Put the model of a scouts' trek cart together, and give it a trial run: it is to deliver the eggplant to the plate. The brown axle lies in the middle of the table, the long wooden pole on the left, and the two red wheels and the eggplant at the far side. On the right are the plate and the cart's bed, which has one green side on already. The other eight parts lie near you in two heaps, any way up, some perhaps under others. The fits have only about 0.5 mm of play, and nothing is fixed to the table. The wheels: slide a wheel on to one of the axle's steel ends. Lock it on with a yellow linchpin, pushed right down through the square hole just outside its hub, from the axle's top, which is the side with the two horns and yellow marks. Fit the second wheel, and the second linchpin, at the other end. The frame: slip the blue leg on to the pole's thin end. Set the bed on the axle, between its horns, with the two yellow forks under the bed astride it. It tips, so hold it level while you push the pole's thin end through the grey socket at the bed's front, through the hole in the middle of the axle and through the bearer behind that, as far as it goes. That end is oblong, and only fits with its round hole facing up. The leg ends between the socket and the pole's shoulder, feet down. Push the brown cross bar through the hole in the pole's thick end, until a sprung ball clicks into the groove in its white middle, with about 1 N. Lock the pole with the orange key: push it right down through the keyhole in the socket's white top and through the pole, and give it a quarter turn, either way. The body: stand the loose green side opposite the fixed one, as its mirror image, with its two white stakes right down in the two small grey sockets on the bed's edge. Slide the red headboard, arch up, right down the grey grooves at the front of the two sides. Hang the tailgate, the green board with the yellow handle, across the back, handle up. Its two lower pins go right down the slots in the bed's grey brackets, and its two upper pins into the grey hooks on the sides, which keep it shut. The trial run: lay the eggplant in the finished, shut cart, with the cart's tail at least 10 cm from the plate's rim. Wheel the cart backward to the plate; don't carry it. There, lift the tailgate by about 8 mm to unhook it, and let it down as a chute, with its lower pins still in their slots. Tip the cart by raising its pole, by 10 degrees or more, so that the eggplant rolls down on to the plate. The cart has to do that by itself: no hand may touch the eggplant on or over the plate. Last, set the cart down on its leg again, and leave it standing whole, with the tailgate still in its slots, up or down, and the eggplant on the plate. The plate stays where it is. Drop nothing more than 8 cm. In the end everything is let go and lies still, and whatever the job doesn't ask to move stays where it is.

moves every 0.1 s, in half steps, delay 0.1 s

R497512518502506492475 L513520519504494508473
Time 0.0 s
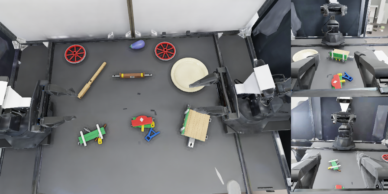C573 R535619287400501495495503600063 L449628283600506503504496400062

R492522536505514484475 L524540539505490516473
R492528548507518480486 L534552554509486520484
R490526550505520480500 L535550560511486521500
R490526550505518480500 L536546556509490520500
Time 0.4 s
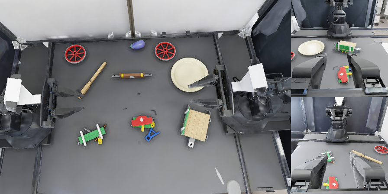C573 R534624293401511502502499600039 L453636289598516509510499400036

R488524550505518480500 L536542554507492520500
R488522550505518478500 L536542556507494520500
R490522550503516478500 L538544556505494520500
R490522548503516478500 L536544556503496520500
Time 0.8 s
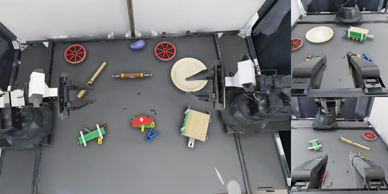C573 R533631301404524513512495599039 L458646298594530515515503401035

R490520548503516478500 L536542556501498520500
R490520548501516476500 L536542556499500520500
R490520548501514476500 L536542556501500518500
R490520548501514476500 L536544556499500518500
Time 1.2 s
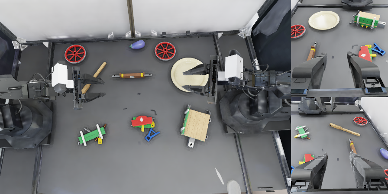C573 R531637309412540523521490597039 L464658308588546516516503401035

R490520550499514476500 L537542558497502518500
R490520548497514478500 L535540558497502518500
R490518548495514478500 L535540558499504518500
R488518548495514478500 L535542558499504518500
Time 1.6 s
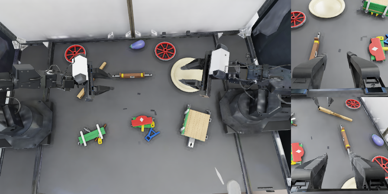C573 R530643316420553529526487596039 L469666316582556514516502401035

R488518546495512476500 L533542558499506516500
R490520548495512476500 L533540560499506516500
R490520550495510476500 L535540560499506516500
R490518550495510478500 L535540560501506514500
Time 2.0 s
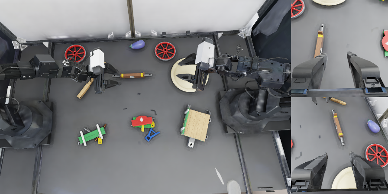C573 R529649324432566532530485594039 L474676325574566509512500401035

R490518550493512478500 L535538560501506514500
R490518550493512478500 L535538562503508514500
R490516550495510478500 L535536562503508514500
R489524558491510474500 L532538551506506510500
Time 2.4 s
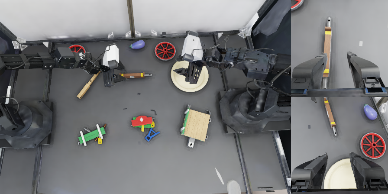C573 R527655332446578532532484593039 L480686333567575505508499400035

R489528568489510470500 L530538539506504506500
R490514550493508482500 L523518525
R490516552491508482500 L515494517
R487522558489508477500 L511480513506500496500
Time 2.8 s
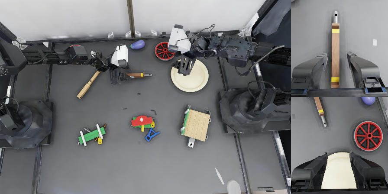C573 R526663341462588529534483593039 L483695338562579503506499400035

R490516552491508482500 L509476512506500496500
R492516556489508481500 L510476510504500494500
R487520560487506479500 L510476508504500494500
R490518556489508483500 L508478508504498494500
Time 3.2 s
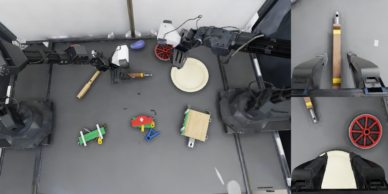C573 R525671351480596522534486593039 L484695339562578503506500400035

R489520560489506483500 L504482506
R487522563487506481500 L504482506
R487520561489506481500 L502488502
R489520564489506483500 L500494502
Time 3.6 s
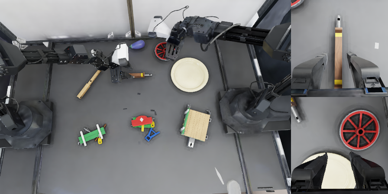C573 R524678359493599514535489593039 L484693339563577505506501400035

R487518561489504487500
R489512558490502490500
R490504550492504492500
R490496536496502496500
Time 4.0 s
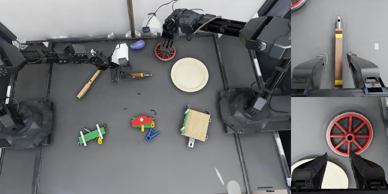C573 R523686368504600506536493593039 L485693339564577505506501400035

R491496528
R491494524502500502500
R491494522
R491490520502502502500
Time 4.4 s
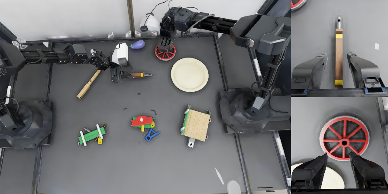C573 R523691371508600502536495593039 L485692340564577505506501400035

R493490520
R493490518
R493490518502502504500
R493488518
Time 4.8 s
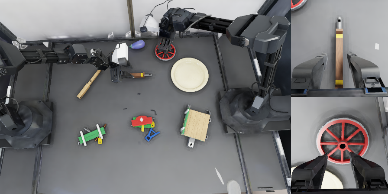C573 R523693372510600501536496593039 L485692340564577505506501400035

R491480516
R491478514504502504500
R491474512504500504500
R492474510504500506500
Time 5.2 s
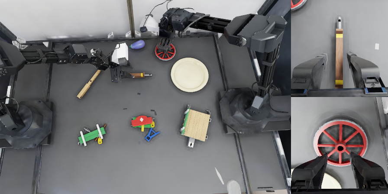C573 R523694373510599500536496593039 L485692340564577505506501400035

R492474510504502506500
R494476510506502504500
R494480508504502504500
R496484506
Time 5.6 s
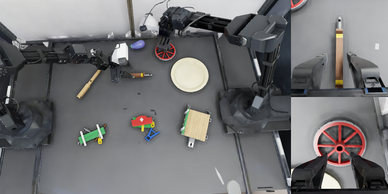C573 R522692374509600501536496593039 L485692340564577505506501400035

R498492502
R500494500
hold
hold
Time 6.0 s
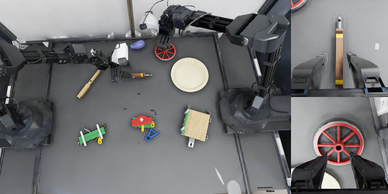C573 R522691375508600502537495593039 L484692340564577505506501400035

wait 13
R500516498 L506512498
R500528496502500502500 L510522498500502500500
R500534494 L508530496
R500534494 L510532496
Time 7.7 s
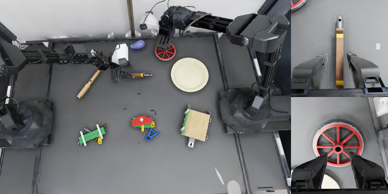C573 R522692375506600503537495593039 L485694340564577505506502400035

R500532494 L512530497
R502532494 L514528495
R502530494 L512522495
R502524494 L512520495
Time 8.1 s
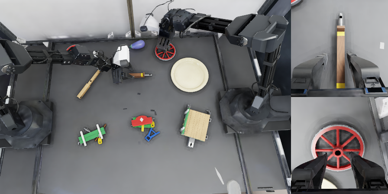C573 R522695375505600504537494593039 L486698340564577505507502400035

R502522494 L514520495
R504520492 L514524493
R502518494 L510518492
R502516494 L508512492
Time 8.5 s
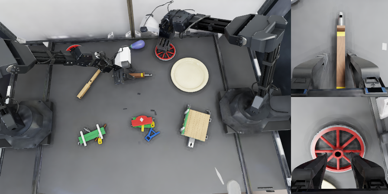C573 R522696375505600504537494593039 L486700340564577505507502400035

R502516494 L508510494
R500512496 L506508494
R502508496 L506510494
R500504498 L506508494
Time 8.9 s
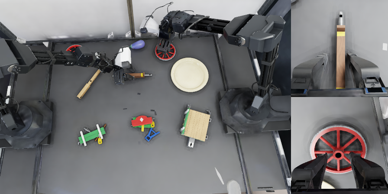C573 R522698374506600503537495593039 L487700340564577505507501400035

L506506494
L504504496
hold
hold
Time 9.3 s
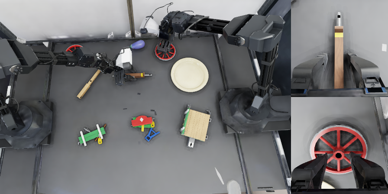C573 R522698374507600503537495593039 L487701340564577505506501400035

hold
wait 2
R502500500500502500461 L500500500500502502464
R500500500500502500461 L500498502500500502464
R500500498500500500476 L498500500498500500478
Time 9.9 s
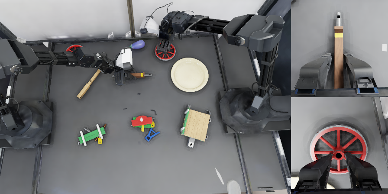C573 R522698374506600503538495592022 L488701340563577505505502400017

R500498498500500500481 L498500500498500500487
R500500498500500500481 L500500500498500500487
R500500498500500500481 L500500500500500500487
hold
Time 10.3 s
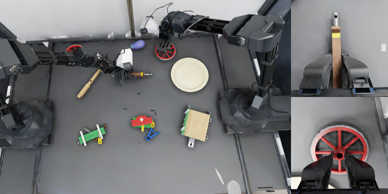C573 R522698374506600503538495592019 L488701339563577504505501400014

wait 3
R498464498504500502490 L500468500500500498490
R496428494508498504490 L504434500502502496490
R491418474521498513490 L496418490501510484490
R488424457533498519490 L491414482501516474490
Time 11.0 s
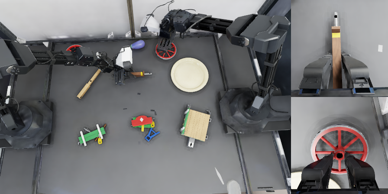C573 R523693373505600505539493592019 L488697338564577503504500400014

R482440445537496524490 L485424479497518468490
R483448439537494528490 L485430481496516464490
R484452443533492531490 L487432479496516462490
R484454445530490535490 L489430479496516462490
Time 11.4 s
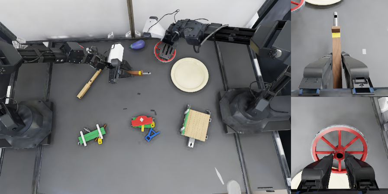C573 R520682362491596525540480590019 L486686335576564494491500400014

R486456447526490537490 L491434482496516462490
R486458447524490539490 L493436482496518462490
R484458445518488539490 L494454492497510474490
R484460445516488541490 L494474496499504488490
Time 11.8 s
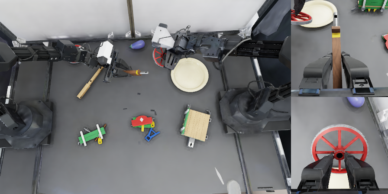C573 R519673352468587538541476588019 L486678331587547483481501402014

R484460445512488543490 L494486500
R484462443508484542490 L496488502
R484464443504482540490 L496488500
R484466443500484540490 L496488502
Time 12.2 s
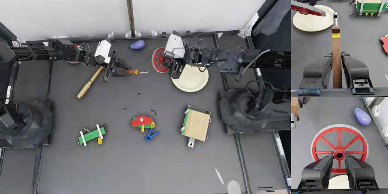C573 R517664340441570539539482590019 L485676331588545482480501402014

R484464443498484540490 L496492502
R485466441494482540490 L498496502
R482468447492482538490
R480476453495480530490
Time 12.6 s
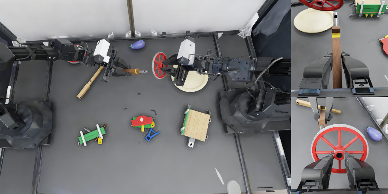C573 R516657331424556533536494593019 L485675331588544483480501402014

R482484463495484522490
R479500479495490512490
R478512493498496504490
R478520499
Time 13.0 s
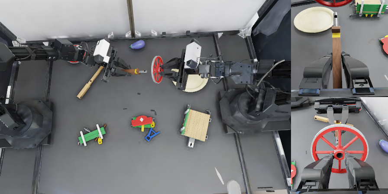C573 R514654326415546525528500596019 L485676331588544483480502402014

R478518503
R478514503
R476510507500498500490
R474508505
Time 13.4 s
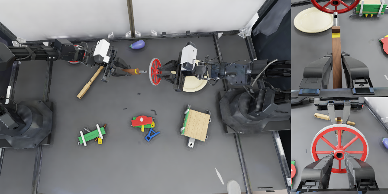C573 R512657325415547524528501596019 L485675331588544483480502402014

R478504507
R482502505
R486498505
R488498505
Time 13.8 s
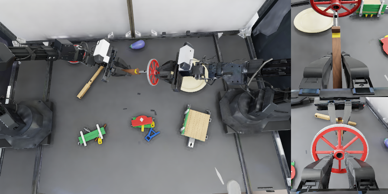C573 R510658325415547524528502596019 L485675331588544483480502402014

R488498505
R488498505
R492498502
R496498502
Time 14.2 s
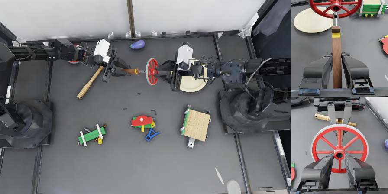C573 R509658326415547524528501596019 L485675331588544483480502402014

hold
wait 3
R496502502
R490506504
R492504502
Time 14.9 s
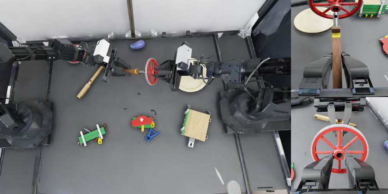C573 R508658326415547524527501596019 L485675331588544483480502402014

R494500500
R496500500
R494502500
R492502502
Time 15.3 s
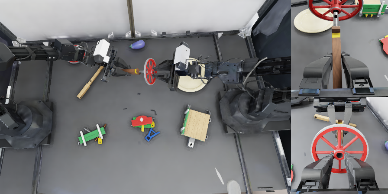C573 R507659326415547524527501596019 L485675331588544483480502402014

R492502502
R490502502
R488504501
R486506501
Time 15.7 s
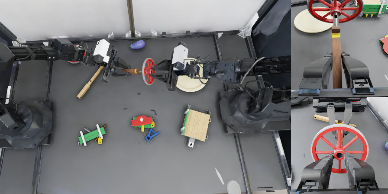C573 R505659327415547524527500596019 L485675331588544483480502402014

R486508501
R488506501
R488506503
R486506501
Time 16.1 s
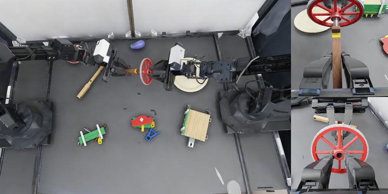C573 R503660327415547524527501596019 L485675331588544483480502402014

R488506501
R488506501
R486506501
R488506501
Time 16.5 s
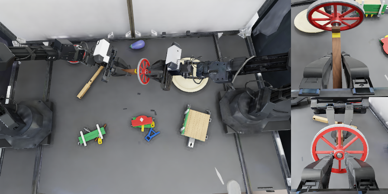C573 R500662328415547524527501596019 L485675331588544483480502402014

R488504501
R488506501
R488506501
R492502500
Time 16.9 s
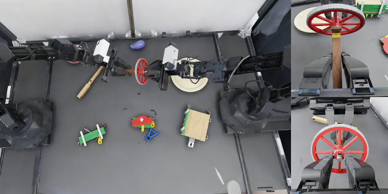C573 R499663328415547524527501596019 L485675331588544483480502402014

hold
hold
R500500500 L502498496
hold
hold
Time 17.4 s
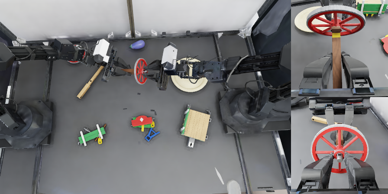C573 R498663329415547524527501596019 L485676332588544483480502402014

hold
R500500500500500500516
R500500500500500500516
R500498500500500500513
